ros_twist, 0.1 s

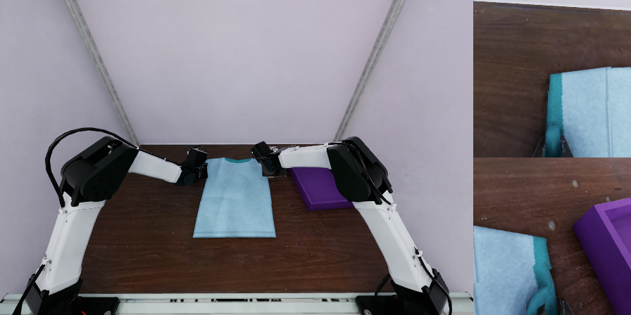R 509 -190 19, 64 -37 -68, -25 -93 27, 13. L 518 186 17, 81 9 -58, 12 -99 1, 11. Camera -79 3 575, 78 0 -63, 0 -100 0

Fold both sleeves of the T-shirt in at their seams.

right_twist: {linear: {x: -0.059, y: -0.032, z: 0.001}, angular: {x: 0.00, y: 0.02, z: 0.00}}
right_gripper: {position: 0.000}
left_twist: {linear: {x: -0.102, y: -0.036, z: 0.000}, angular: {x: -0.35, y: -0.04, z: 0.02}}
left_gripper: {position: 0.000}
